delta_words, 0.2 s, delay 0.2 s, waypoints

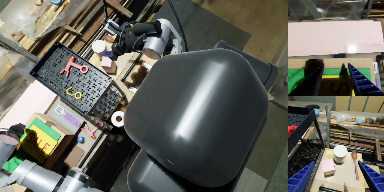R -155 692 375, -76 57 30, 37 0 93, 103. L -582 788 -19, -47 84 28, 54 2 84, 56. Camera 950, 0 98 18, 100 0 0

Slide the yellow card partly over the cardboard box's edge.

L right 1 down 5 away 2 tipaway 0 close 1
